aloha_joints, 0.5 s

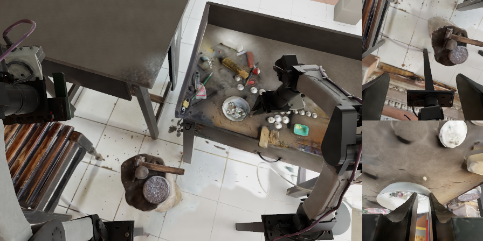R joints 2 119 87 -55 -8 88, 397 -239 42, 4 14 -99, -100 -6 -5, 14. L joints 12 85 111 -87 6 9, 274 356 324, 49 0 -87, 3 -100 1, 87. Camera 17 58 839, 40 -2 -91, -4 -100 0
[0.214, 1.480, 1.940, -1.521, 0.102, 0.151, 1.00, 0.032, 2.084, 1.523, -0.965, -0.138, 1.539, 0.16]

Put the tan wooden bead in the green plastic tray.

[0.214, 1.480, 1.940, -1.521, 0.102, 0.151, 1.00, 0.036, 2.169, 1.540, -0.955, -0.134, 1.541, 0.16]
